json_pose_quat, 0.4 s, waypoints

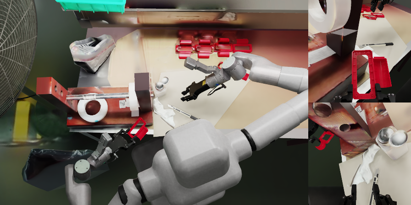R 276 -120 150, 6 74 -67, 70 -51 -49, 29. L 222 169 87, 26 -90 -35, -92 -34 21, 40. Camera 49 130 1379, 20 -9 -98, -41 -91 0
{"right": {"position": [0.276, -0.120, 0.150], "rotation": [0.361, -0.850, -0.338, -0.179], "gripper": 0.029}, "left": {"position": [0.222, 0.169, 0.087], "rotation": [0.392, 0.707, -0.418, 0.413], "gripper": 0.040}}

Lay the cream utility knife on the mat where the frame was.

{"right": {"position": [0.250, -0.120, 0.079], "rotation": [0.193, -0.921, -0.331, -0.066], "gripper": 0.028}, "left": {"position": [0.283, 0.199, 0.096], "rotation": [0.256, 0.780, -0.432, 0.373], "gripper": 0.034}}
